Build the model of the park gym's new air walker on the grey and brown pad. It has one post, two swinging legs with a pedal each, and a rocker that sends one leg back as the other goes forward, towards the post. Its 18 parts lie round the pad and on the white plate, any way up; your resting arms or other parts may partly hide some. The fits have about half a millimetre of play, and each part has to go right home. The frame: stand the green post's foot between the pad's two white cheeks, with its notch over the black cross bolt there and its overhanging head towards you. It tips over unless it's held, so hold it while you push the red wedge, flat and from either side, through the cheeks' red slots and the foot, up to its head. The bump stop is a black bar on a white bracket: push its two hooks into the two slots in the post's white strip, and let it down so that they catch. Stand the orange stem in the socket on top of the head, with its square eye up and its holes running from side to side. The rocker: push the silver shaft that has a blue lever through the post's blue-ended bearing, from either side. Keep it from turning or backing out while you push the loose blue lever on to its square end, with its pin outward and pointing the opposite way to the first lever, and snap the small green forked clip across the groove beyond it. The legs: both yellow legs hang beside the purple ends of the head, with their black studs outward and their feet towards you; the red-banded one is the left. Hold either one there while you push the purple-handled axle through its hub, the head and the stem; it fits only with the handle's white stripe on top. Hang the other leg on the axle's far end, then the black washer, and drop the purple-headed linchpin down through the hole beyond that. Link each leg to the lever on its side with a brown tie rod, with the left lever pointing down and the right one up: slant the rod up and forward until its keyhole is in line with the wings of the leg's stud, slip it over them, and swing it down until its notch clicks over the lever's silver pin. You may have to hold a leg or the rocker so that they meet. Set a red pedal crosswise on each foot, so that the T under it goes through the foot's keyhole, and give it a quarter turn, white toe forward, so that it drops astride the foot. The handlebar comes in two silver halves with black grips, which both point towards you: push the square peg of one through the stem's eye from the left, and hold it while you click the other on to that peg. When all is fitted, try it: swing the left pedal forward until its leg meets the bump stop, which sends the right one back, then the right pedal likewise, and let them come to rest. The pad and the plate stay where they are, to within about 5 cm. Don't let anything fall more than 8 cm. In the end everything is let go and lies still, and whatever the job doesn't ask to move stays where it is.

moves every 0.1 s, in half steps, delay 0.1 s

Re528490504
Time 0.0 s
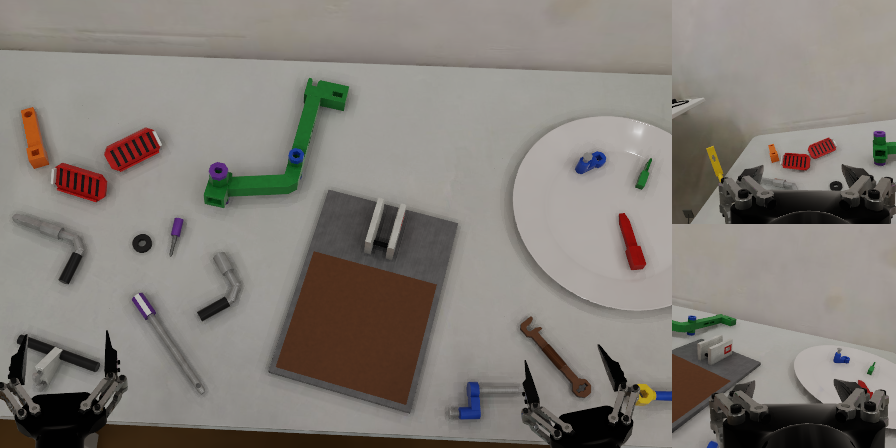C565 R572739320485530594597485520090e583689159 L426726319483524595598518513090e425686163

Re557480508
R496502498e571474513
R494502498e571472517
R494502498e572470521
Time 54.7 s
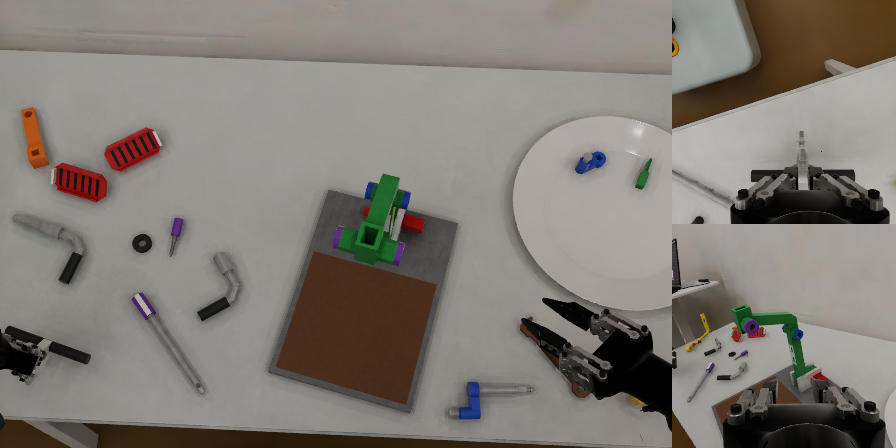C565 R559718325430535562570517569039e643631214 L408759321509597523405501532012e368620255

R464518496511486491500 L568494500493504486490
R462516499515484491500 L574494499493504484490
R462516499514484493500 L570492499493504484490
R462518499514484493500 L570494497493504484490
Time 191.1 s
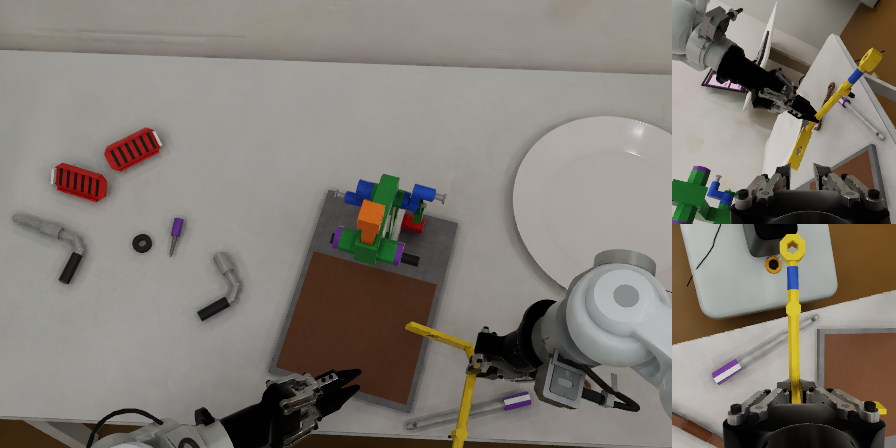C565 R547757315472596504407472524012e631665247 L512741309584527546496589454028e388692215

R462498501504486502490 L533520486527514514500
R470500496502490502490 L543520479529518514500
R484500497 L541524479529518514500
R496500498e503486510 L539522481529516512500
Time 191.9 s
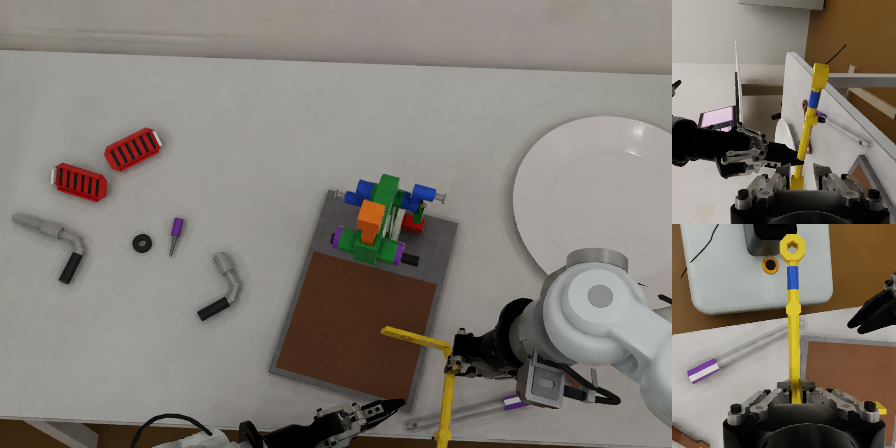C565 R541757315471596504406471516012e630665251 L525748303588528539474596490028e394698220

L517508491510508505500
L514508493510506505500
Re503484510 L512504493508504503500
Re503484510 L512504493508504503500
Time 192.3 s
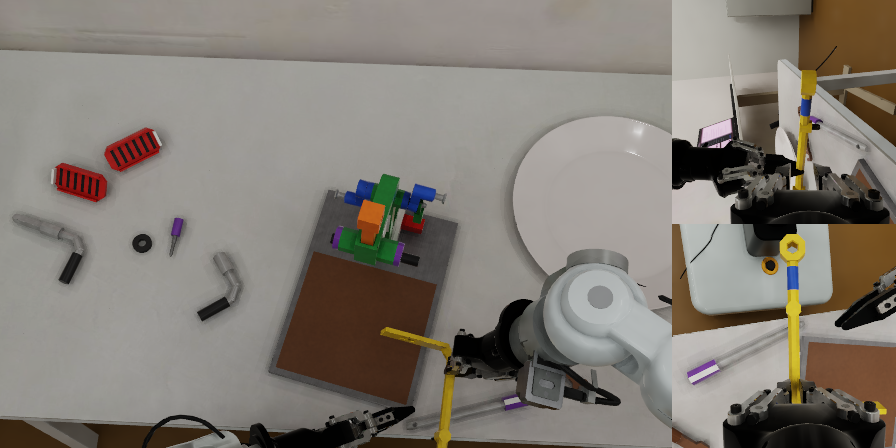C565 R541757315471596504406470516012e630664251 L527749302589528537470595498028e395699222

L514504495510506503500
L512504495508504501500
L506504498
L504502498
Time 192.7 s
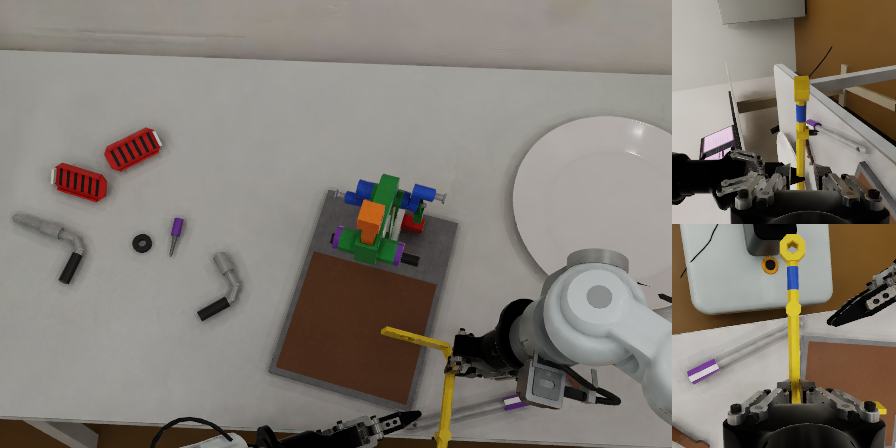C565 R541757315471596504406471516012e630663251 L529750301589528536468595504028e396699223

hold
hold
hold
hold
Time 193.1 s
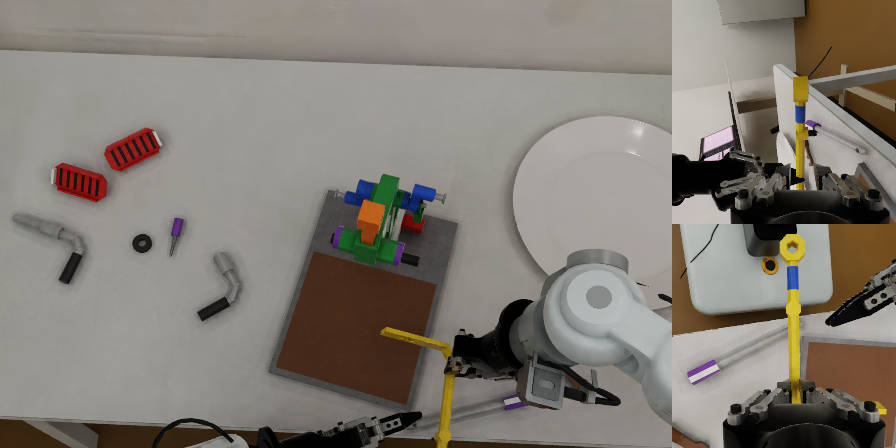C565 R541757315471596504406471516012e630662252 L530751301589528536468595505028e396700223

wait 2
L518504507
L535510514
L529508510
L521510509
L521512509
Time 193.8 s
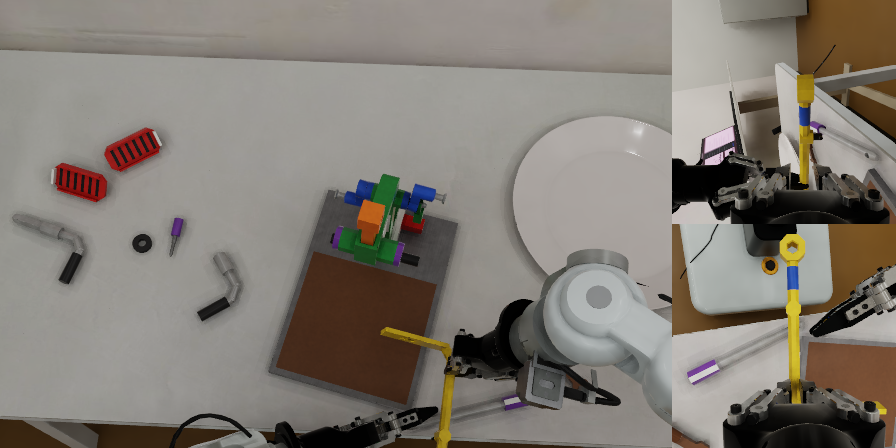C565 R541757315471596504406471516012e630662252 L535752303589528536469595505028e401703225

L523508509
L516510505
L508506503
L508506501
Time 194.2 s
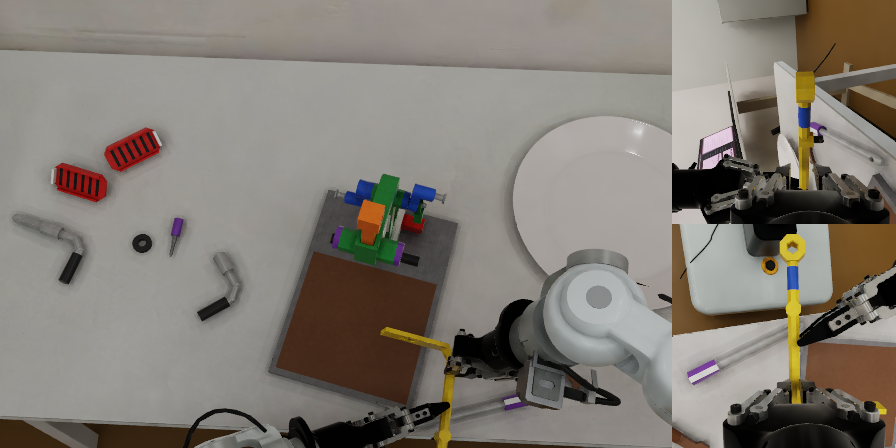C565 R541757315471596504406471516012e630662252 L539753304589528536469595505028e404705226

L510506503
L514506505
L512506505
L510506503
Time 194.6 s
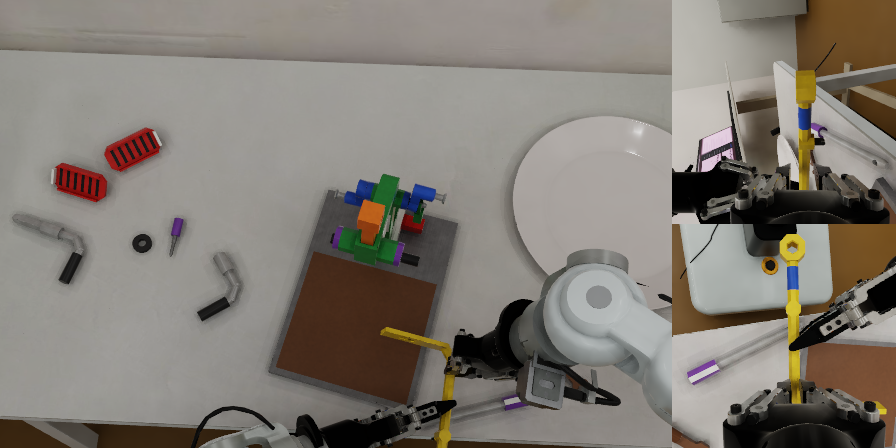C565 R541757315471596504406471516012e630662252 L541754305589528536469595505028e406706227

L504506500
hold
L500502500500502500472
L500502500500502500472
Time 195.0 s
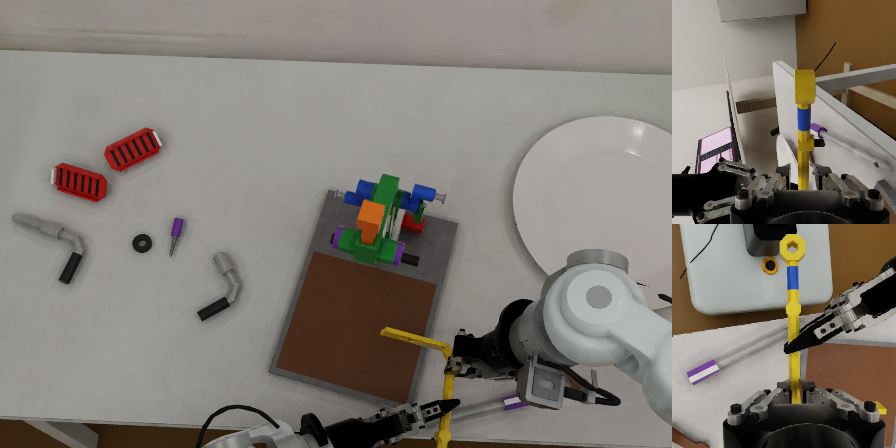C565 R541757315471596504406471516012e630662252 L542754306589528536469595505023e407707228

L498502500500500500483
L500498500500500500489
L500498500500500500489
L500500500500500500489
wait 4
R500500500500500500523
R500500500500500500523
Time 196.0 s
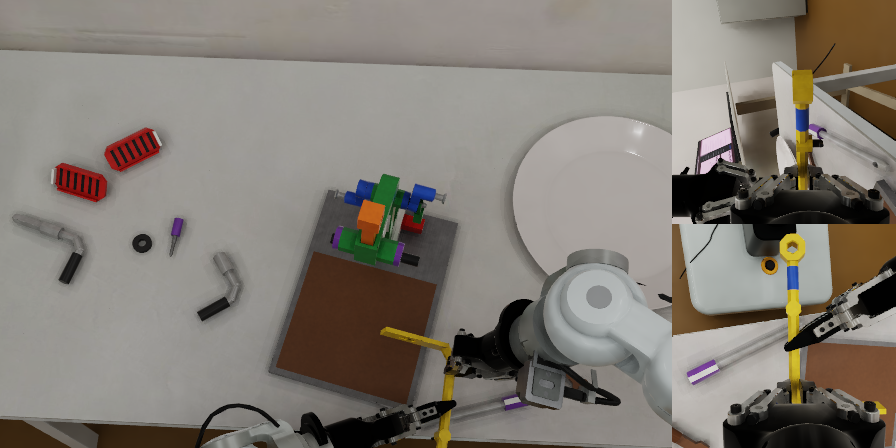C565 R541757315471596504406470516013e630662252 L542754306589528535468595505012e407707228

R500500500500500500520
R500500500500500500506
hold
hold
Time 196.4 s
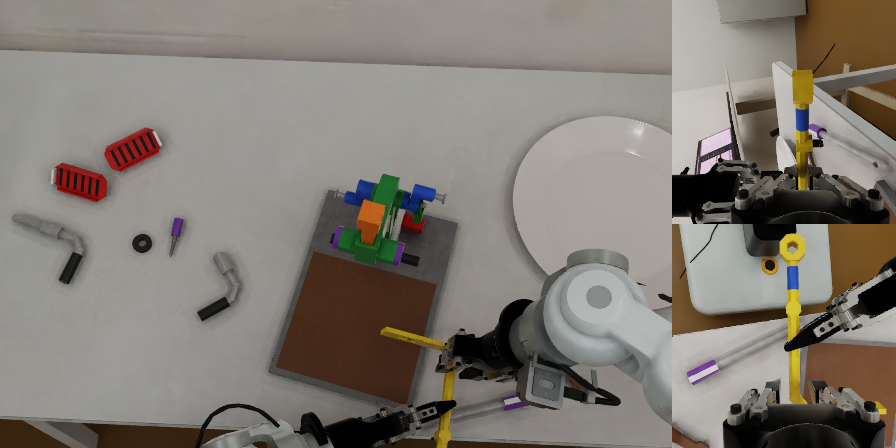C565 R541757315471596504406470516033e630662252 L542754306589528535468595505012e407707228

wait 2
R504486500
R508474497
R514456501
R516448503
R516450505
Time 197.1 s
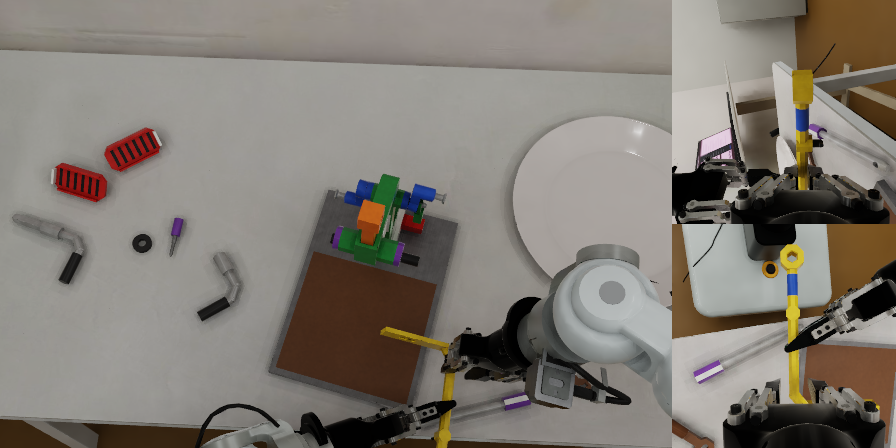C565 R542752314471596503406471516033e632660250 L542754306589528535469595505012e407707228

R514458503
R508476501e508476501
R504490504e504484504
hold
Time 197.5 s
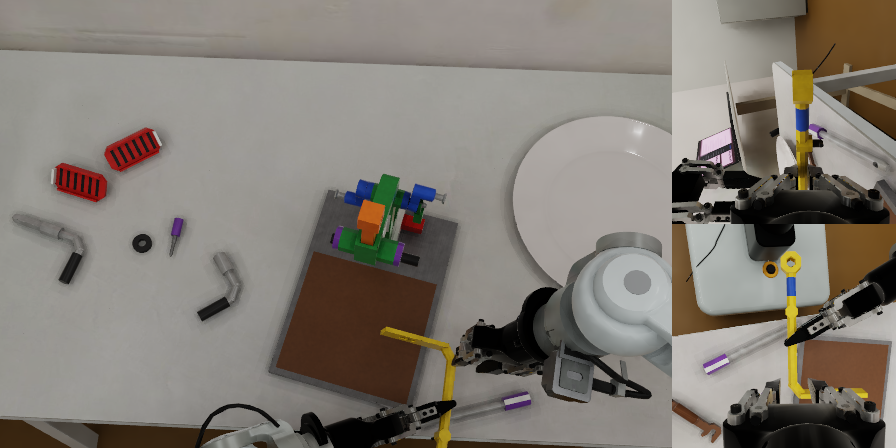C565 R544745314471596504406471516033e634656249 L542754306589528535469595505012e407707228

hold
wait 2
R500494500496506504500
R502490500495512508500
R511488507491520513500
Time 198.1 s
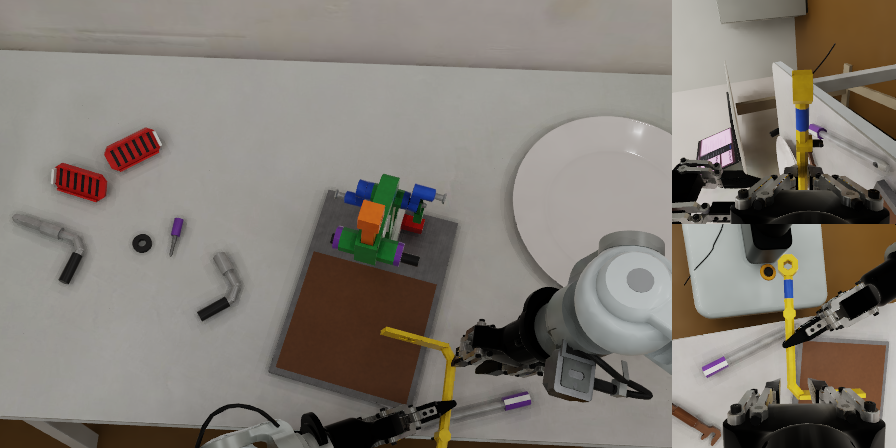C565 R544744314469595503407469519033e634655249 L542754306589528535469595505012e407707228

R513486507489526517500
R517488509487530517500
R516488505485530517500
R516488507485530519500
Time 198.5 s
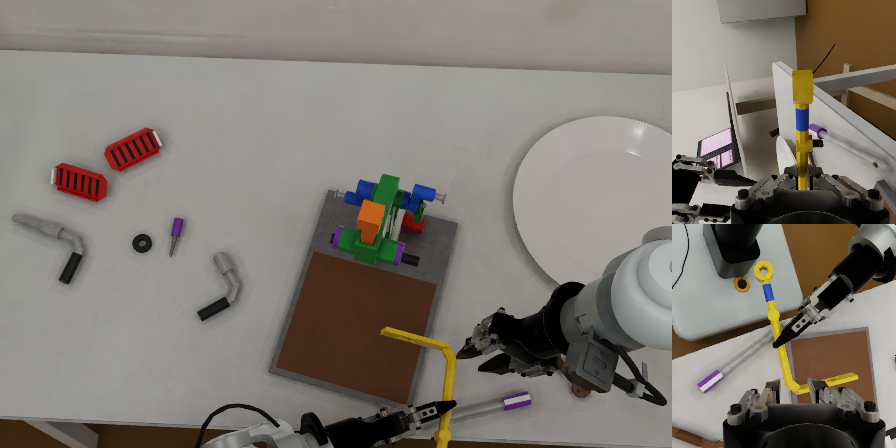C565 R545741314458591501416460538033e636653244 L542754306589528535469595505012e407707228

R516488507487532519500
R518488505487532519500
R516488503485530519500
R518490505485532519500
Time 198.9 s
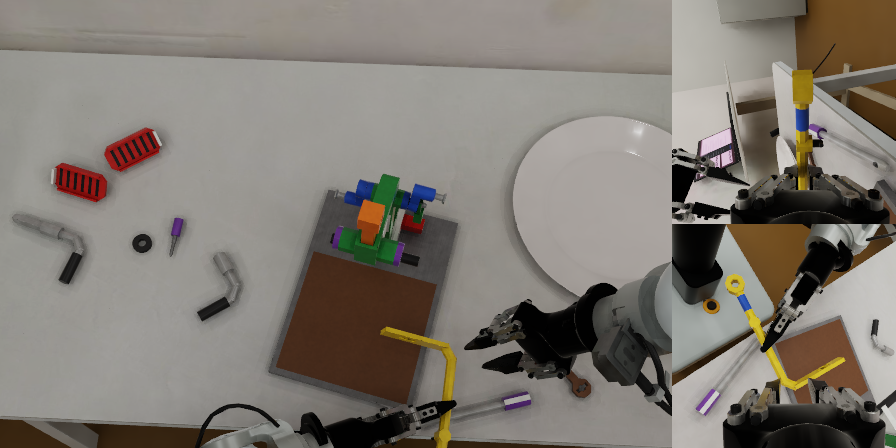C565 R546738315445583503433454558033e638650239 L542754306589528535469595505012e407707228

R516488507485532519500
R518490505485530517500
R516488507485530519500
R516488505485530519500
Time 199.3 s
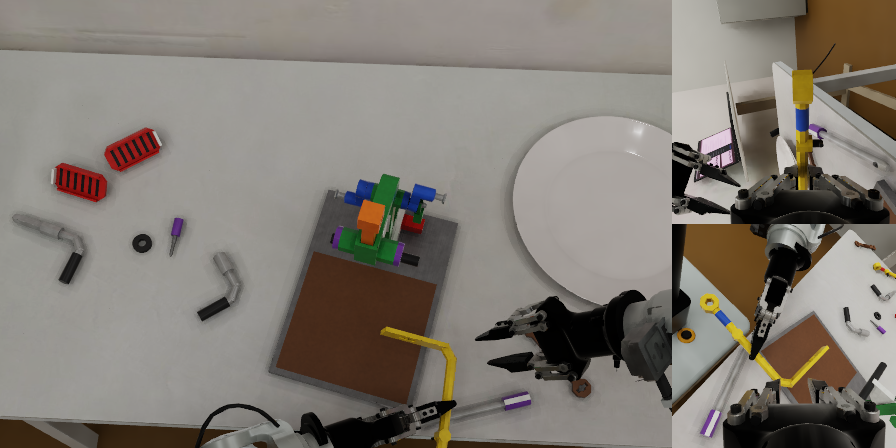C565 R547734316434575507455453576033e640647233 L542754306589528535469595505012e407707228

R518492503485530517500
R516492503485530517500
R516492503483530519500
R516492503483530519500
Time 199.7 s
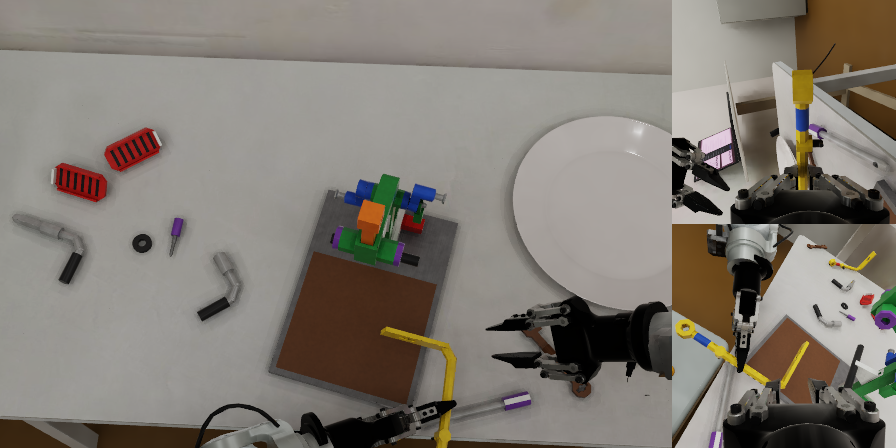C565 R549731318426566515479456587033e641645228 L542754306589528535469595505012e407707228

R516492503485530519500
R516492501485530519500
R514494499483530517500
R514494499483528517500
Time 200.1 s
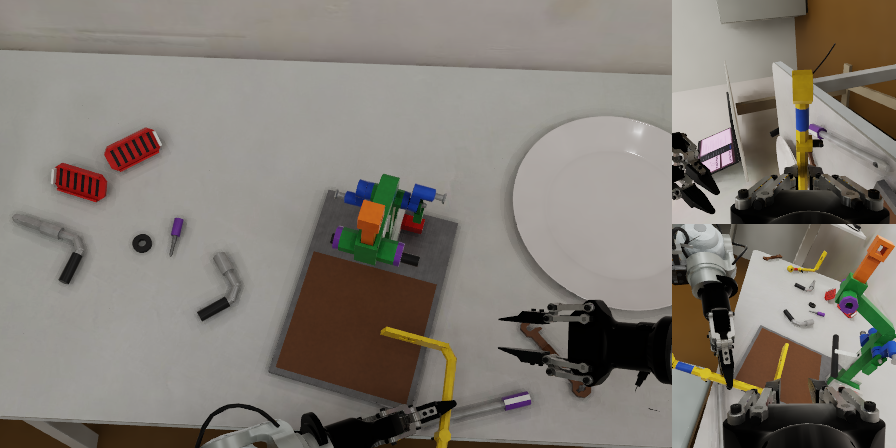C565 R551727320422557525505465593033e642641224 L542754306589528535469595505012e407707228

R512490499483528519500
R512492499483530519500
R512492499485530519500
R512492499483528519500
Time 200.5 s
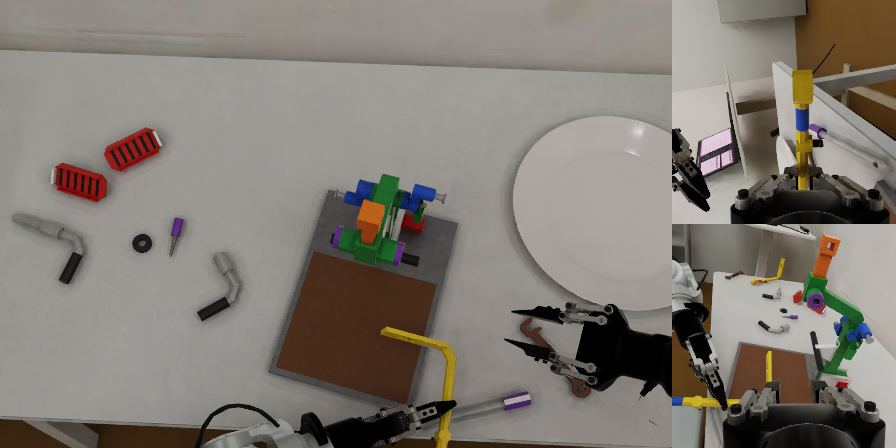C565 R553724322421549537529478593033e643638220 L542754306589528535469595505012e407707228

R512492499483528519500
R510492501483528519500
R510492497483528519500
R510492499483528519500
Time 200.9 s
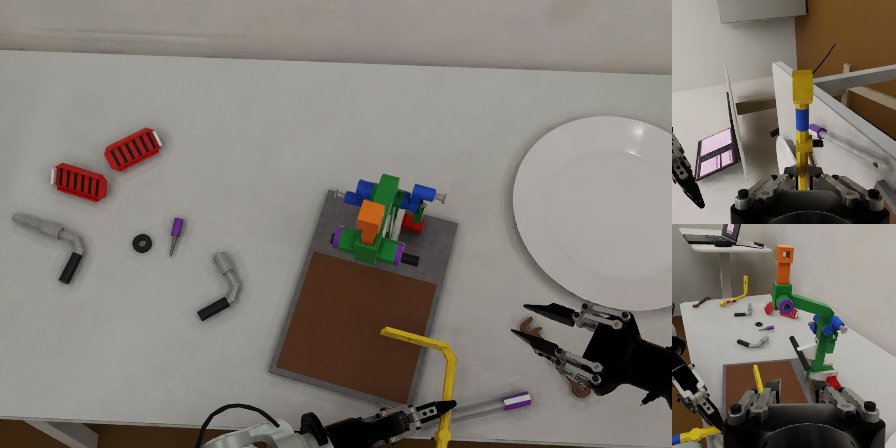C565 R555721323423542548550494586033e643634217 L542754306589528535469595505012e407707228

R510492499483528519500
R510492499485526519500
R510492499485524517500
R506496500489518513500
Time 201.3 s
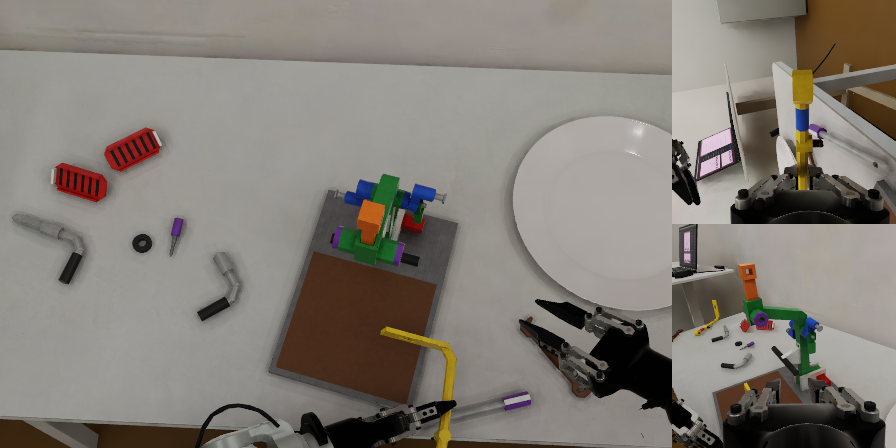C565 R558718325428537559566510574033e643631214 L542754306589528535469595505012e407707228

R504496498493514509500
R500500496496506504500
R498500496
hold
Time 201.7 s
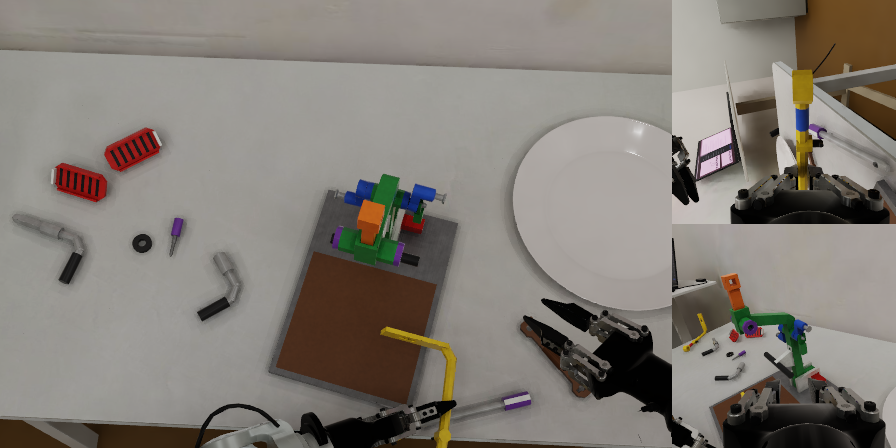C565 R559718325431536563571517568033e643630213 L542754306589528535469595505012e407707228

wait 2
Le486490525
Le475482550
Le472476564
Le474474568
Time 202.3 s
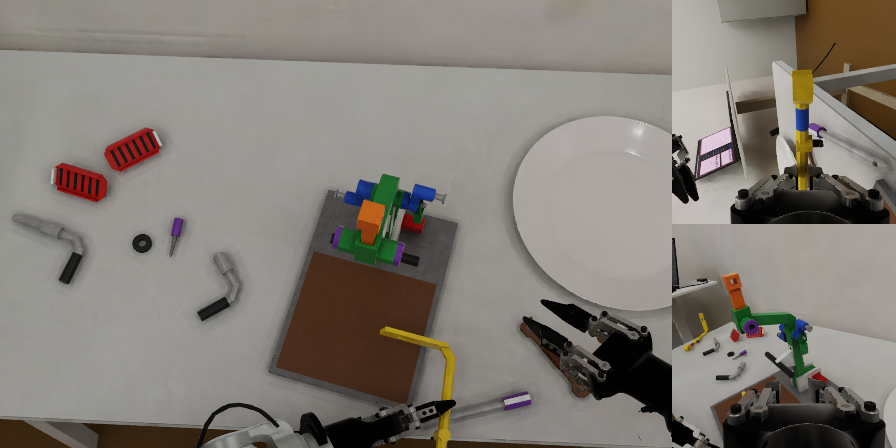C565 R559718325431536563571517568033e643630213 L542754306589528536469595505012e404705234

Le475468576
L494502500e475464582
L492504501e478460586
L492506501e482458587
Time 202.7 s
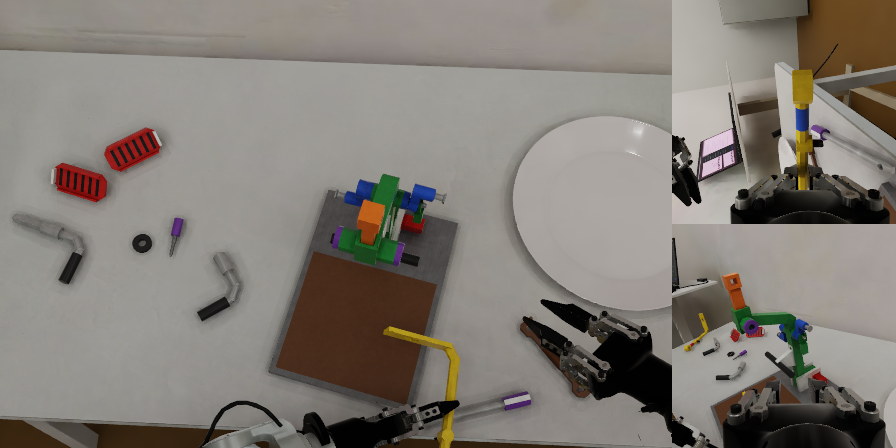C565 R559718325431536563571517568033e643630213 L543754306590527535469595505012e401701245

L492506501e488456589
L490508503e492452591
L488508505e498450590
L488508503e502450590
